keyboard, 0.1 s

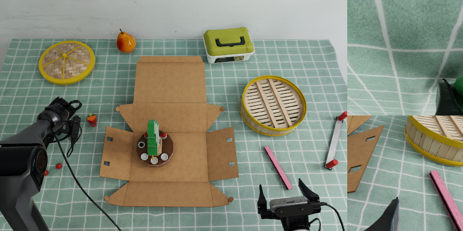R 297 739 172, 1 39 92, 97 -21 8, 100. L -443 829 371, -59 80 2, 0 2 -100, 23. Camera 851, 0 88 47, 100 0 0

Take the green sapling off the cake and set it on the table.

L> x7
